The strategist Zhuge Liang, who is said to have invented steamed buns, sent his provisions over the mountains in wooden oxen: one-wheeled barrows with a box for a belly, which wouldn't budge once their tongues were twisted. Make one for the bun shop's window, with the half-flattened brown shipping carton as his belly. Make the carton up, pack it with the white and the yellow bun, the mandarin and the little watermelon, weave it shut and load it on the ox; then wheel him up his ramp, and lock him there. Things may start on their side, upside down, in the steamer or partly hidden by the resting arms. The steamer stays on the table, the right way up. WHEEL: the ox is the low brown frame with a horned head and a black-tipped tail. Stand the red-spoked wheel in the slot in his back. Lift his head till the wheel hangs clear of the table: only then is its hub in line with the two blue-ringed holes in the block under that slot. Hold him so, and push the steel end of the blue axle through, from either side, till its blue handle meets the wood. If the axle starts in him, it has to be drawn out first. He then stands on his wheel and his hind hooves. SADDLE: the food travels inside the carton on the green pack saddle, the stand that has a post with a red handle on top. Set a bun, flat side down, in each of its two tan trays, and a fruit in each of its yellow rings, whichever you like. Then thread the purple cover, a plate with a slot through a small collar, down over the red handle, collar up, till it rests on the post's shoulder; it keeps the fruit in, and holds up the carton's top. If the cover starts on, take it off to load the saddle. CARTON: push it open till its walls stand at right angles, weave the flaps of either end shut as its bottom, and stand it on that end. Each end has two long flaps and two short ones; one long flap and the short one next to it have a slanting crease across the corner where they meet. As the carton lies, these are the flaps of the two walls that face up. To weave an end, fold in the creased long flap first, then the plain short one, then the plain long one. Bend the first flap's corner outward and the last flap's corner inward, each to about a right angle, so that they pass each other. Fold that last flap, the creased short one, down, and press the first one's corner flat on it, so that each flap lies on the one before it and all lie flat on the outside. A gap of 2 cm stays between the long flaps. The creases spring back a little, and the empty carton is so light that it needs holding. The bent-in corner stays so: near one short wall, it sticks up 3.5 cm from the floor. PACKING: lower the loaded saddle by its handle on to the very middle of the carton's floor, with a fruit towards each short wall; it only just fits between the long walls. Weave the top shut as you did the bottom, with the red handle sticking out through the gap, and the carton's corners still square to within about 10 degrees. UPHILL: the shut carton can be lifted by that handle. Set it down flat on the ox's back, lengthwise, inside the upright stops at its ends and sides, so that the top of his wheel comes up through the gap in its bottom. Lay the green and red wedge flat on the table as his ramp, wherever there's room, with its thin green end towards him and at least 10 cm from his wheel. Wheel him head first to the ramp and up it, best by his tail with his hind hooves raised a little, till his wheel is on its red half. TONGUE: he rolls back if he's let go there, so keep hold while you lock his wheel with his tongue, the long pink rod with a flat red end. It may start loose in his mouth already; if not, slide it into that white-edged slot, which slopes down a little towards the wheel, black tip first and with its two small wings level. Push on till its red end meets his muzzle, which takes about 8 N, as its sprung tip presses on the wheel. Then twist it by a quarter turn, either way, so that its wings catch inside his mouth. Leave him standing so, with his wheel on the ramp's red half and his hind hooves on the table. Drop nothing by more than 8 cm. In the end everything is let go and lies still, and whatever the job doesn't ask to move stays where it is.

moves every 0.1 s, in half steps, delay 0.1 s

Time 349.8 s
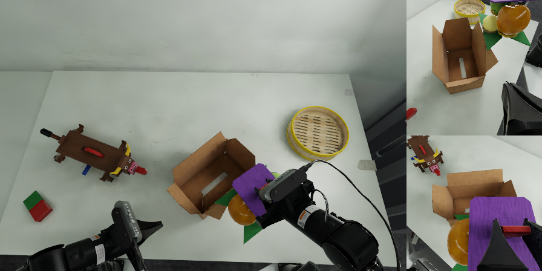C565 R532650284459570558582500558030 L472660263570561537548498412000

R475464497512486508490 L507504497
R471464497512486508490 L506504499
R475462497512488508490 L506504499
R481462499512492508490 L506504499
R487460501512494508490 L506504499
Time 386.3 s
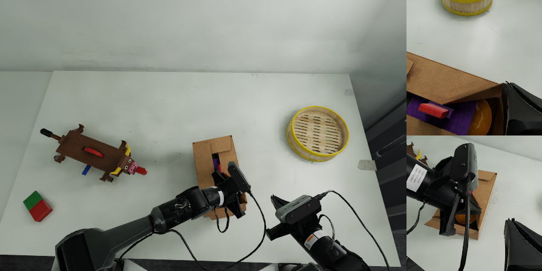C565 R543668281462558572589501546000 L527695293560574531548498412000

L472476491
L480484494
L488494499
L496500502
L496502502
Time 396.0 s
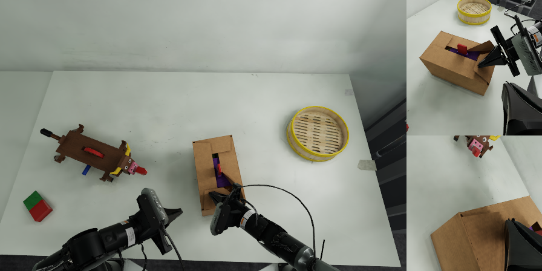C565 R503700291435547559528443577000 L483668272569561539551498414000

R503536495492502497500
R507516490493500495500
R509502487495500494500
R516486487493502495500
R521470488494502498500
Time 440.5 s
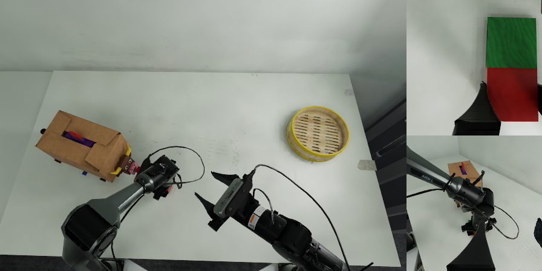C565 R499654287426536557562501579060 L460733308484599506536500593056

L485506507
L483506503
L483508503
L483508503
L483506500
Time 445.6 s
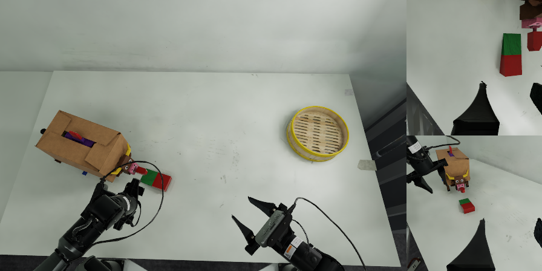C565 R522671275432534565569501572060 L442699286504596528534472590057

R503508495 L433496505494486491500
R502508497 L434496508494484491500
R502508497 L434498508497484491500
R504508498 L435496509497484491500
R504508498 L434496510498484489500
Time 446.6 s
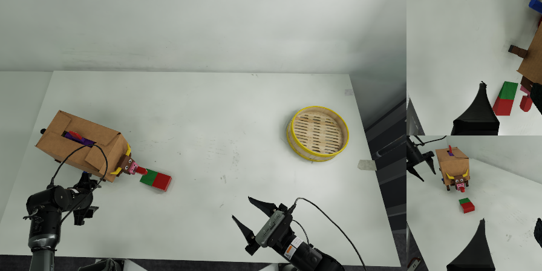C565 R523672275432534565569501572060 L409702289506597525506475597057

R502506497 L445490527510496490500
R501504498 L450488526508498491500
L446488528512500494500
L437488532515502493500
L431488533516502494500
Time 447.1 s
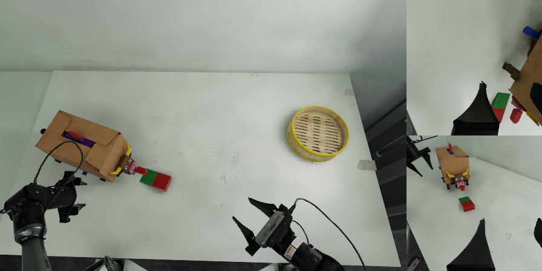C565 R523672275432535564569501572060 L397703292510595528501472596057

L427488535521506495500
L423488537521508498500
L419488539524510500500
L443486533519508501500
L440486534522508503500
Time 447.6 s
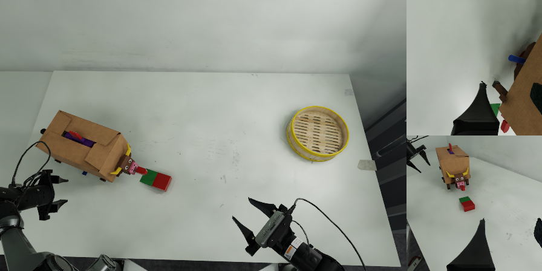C565 R523672275432535564569501573060 L382704296514592537503462592057

L432484535524510504500
L418486538529514508500
L439484536523512506500
L439484536525512510500
L431484537525514513500
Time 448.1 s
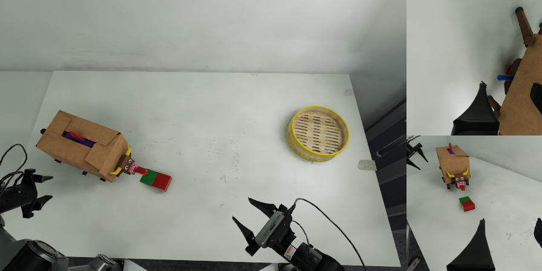C565 R523672275432535564569501573060 L369704299515587547510451587057

L418484538529516518500
L412484539530518520500
L411484541531518522500
L421482537530516520500
L421482537530516523500
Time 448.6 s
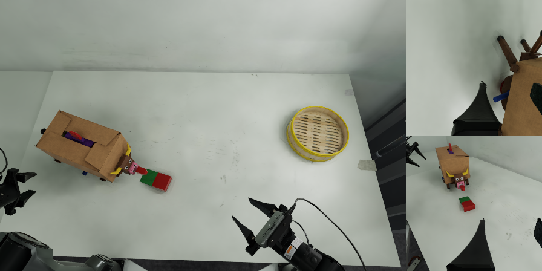C565 R523672275432535564569501572060 L352705303512579560524439576057

L418482538529518528500
L433480534525514524500
L444480532521512522500
L448478532520512521500
L459478549518510520500
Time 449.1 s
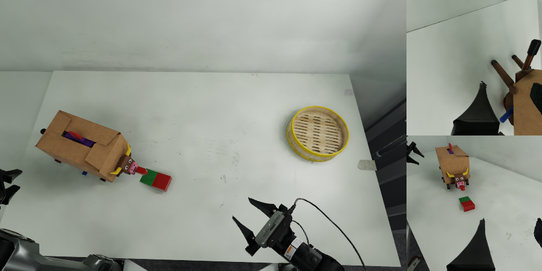C565 R523672275432535564569501572060 L339706306508572569540435564057

L471478563517508517500
L494478583514506512500
L511478600512506508500
L518478597509504504500
L522478598508502503500
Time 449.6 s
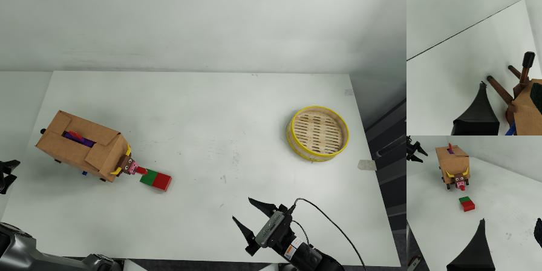C565 R523672275432535564569501572060 L336706318505569572548435559057

L524476599509500501500
L527476599509500501500
L523476579507500500500
L520476570507500500500
L518476566507500500500
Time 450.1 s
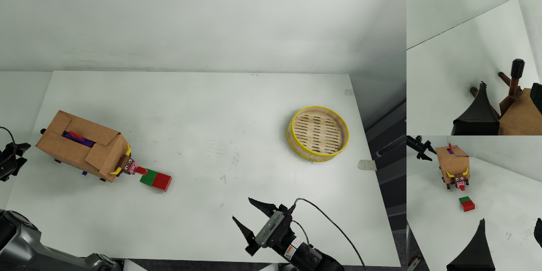C565 R523672275432535564569501572060 L341706332505569573548434558057

L516478562506500502500
L516480555
L516480547
L513480538
L511480537
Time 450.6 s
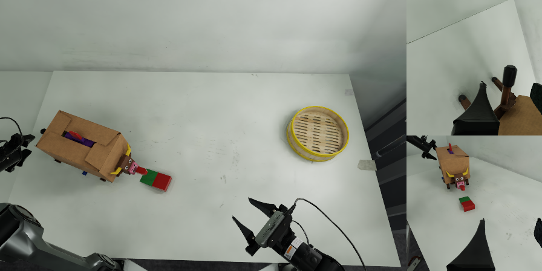C565 R523672275432535564569501572060 L342706339505568573547434559057

L511480537
L511480537
L514480536
L512480535
L511480530
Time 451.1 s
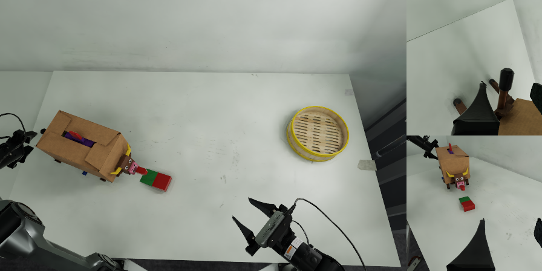C565 R523672275432535564569501572060 L343706342505568573547434559057

L509480526
L507480522
L508480520
L508480520
L508480520
L508480520
L508480520
L508480520
L507484517
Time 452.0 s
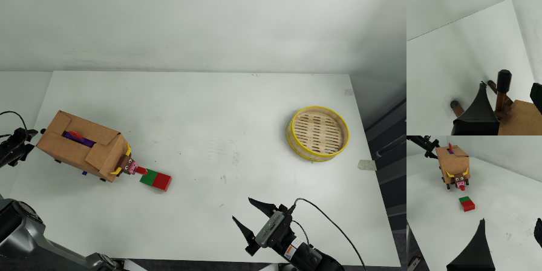C565 R523672275432535564569501572060 L343705344504568573548434558057

L505488511
L502492504
L501494503
L501494503
L501494503
L501494503
L501494503
L501496503
L501496503
L502496501
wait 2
L504506508
L507512515501498498500
L511524522
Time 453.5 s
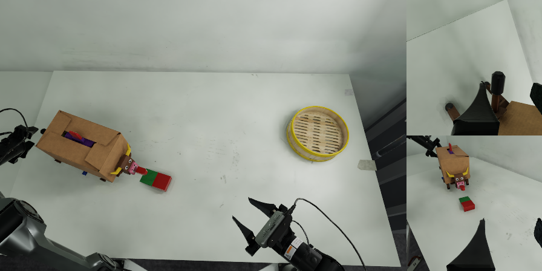C565 R523672275432535564569501572060 L344704346504567574548434557057

L512534525499496497500
L510532517
L510532514
L509530511
L509530511499498497500
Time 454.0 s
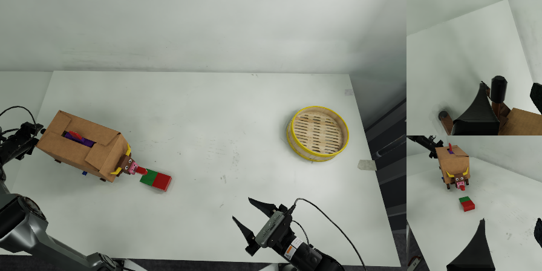C565 R523672275432535564569501572060 L345708350503567575547433558057

L510528510
L508522506
L508522506
L508524506498500496500
L510526507
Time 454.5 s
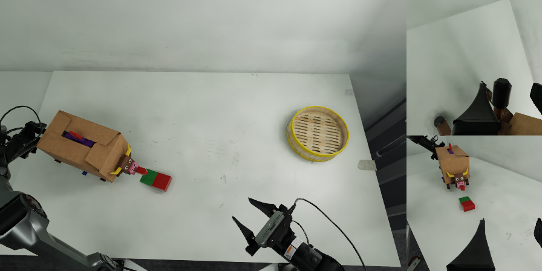C565 R523672275432535564569501572060 L346710353502566575546433558057

L508524506
L505516503
L503512499
L503508499
L503506499
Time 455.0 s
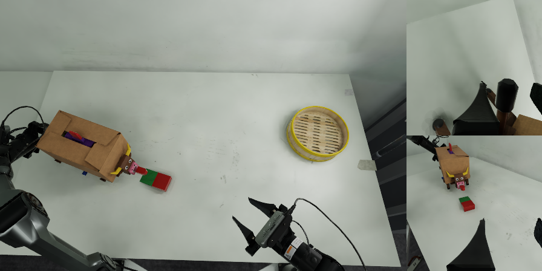C565 R523672275432535564569501572060 L347712353503567574546433558057

L503508499500498500460
L503508499500498500460
L504508498498500499460
L505506496499500497477
L505506496499502497479
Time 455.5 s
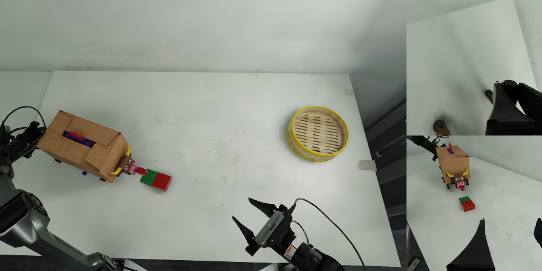C565 R523672275432535564569501572060 L347713354502567575545433559022

L505506496498502499479
L505506496499502497479
L505506496
L505506496
L507506497
L507506497
L507504497
L504504498
L504504498
L504504498
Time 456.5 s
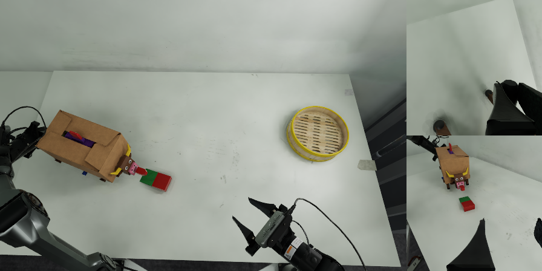C565 R523672275432535564569501572060 L347713354502566575546433558022

L506504499
L506504499
L504504498
L504504498
L504504498
L504504498
L504504498
L508498496501500503490
L512492494501502506490
L514484490502502511490
L514476490504504515490
L524474490504504515490
L531474487505504513490
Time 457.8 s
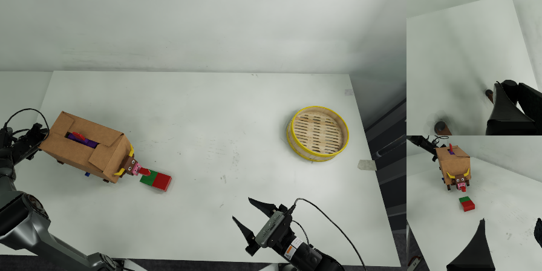C565 R523672275432535564569501572060 L351712352502566575548433557022

L540476484504502512490
L548478480504502512490
L555480477503502509490
L558482477503502509490
L556482478503502509490
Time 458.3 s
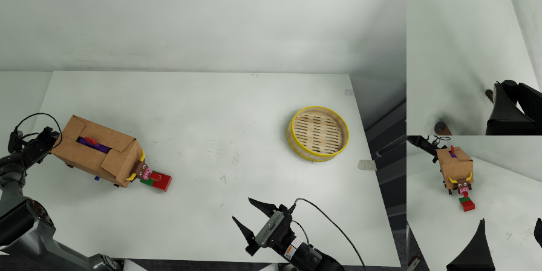C565 R523672275432535564569501572060 L362712347501566576549434557022

L551482479503500509490
L535482485503500509490
L525482488503500509490
L521482490504500508490
L518482491504500508490
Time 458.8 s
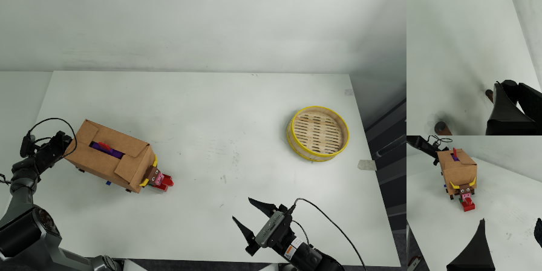C565 R523672275432535564569501572060 L372711344501565576550434556022

L516484491503500507490
L512484494503500507490
L511484495503500507490
L511484495503500507490
L511484495503500507490
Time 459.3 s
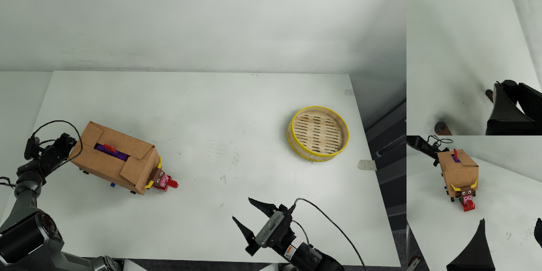C565 R523672275432535564569501572060 L376711342501565576550434556022

L512484494503500507490
L507484497503500507490
L501484498503500507490
L497484501503500507490
L494484501503500507490
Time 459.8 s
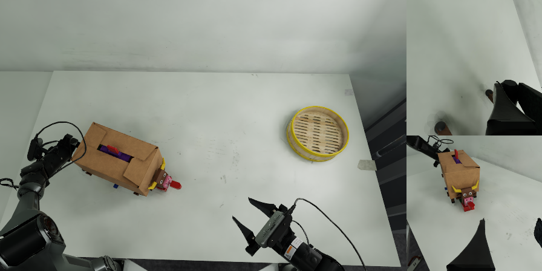C565 R523672275432535564569501572060 L378711341501565576550434557022

L494484501503500507490
L494484501503500507490
L494484501503500507490
L494484501503500507490
L494484501503500507490
L496486502503500507490
L497490501
L500494500
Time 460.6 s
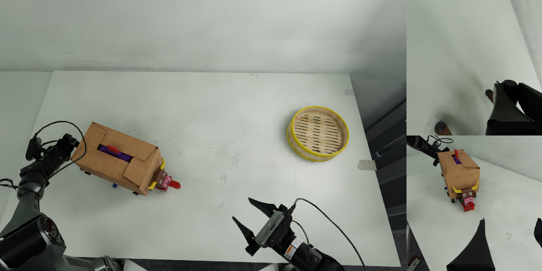C565 R523672275432535564569501572060 L377710341498565576551435556022

hold
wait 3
L512500494
L524500487
L543500481500498500490
L560504476
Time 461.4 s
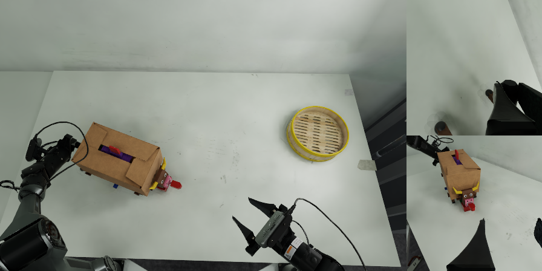C565 R523672275432535564569501572060 L379709339497564576551436557022

L569506477
L569506477499502497490
L558506479499502494490
L550504481497500493490
L549508483495500489490
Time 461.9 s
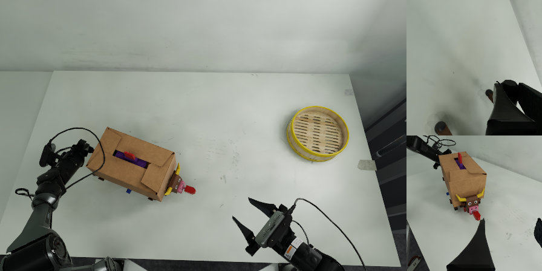C565 R523672275432535564569501572060 L391708335496564577552436556022

L560514481494502484490
L567518481494504481490
L571518481492504480490
L571518481494504481490
L567518481494504481490
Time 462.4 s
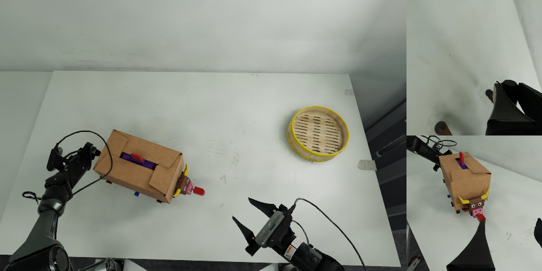C565 R523672275432535564569501572060 L400709332500566575547434558022

L565516480493504483490
L562516480493502483490
L549514485493502485490
L545514487495504487490
L540512488494502488490
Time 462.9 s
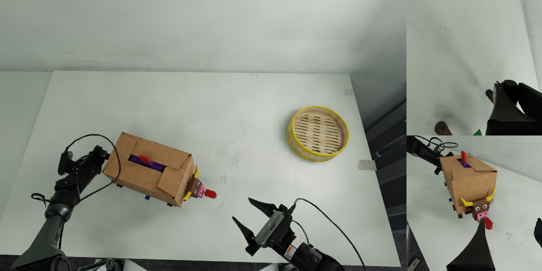C565 R523672275432535564569501572060 L408710329505567574543432559022

L541512487494504488490
L537512489495502489490
L530516492494502488490
L526520494495502487490
L523522494493502485490
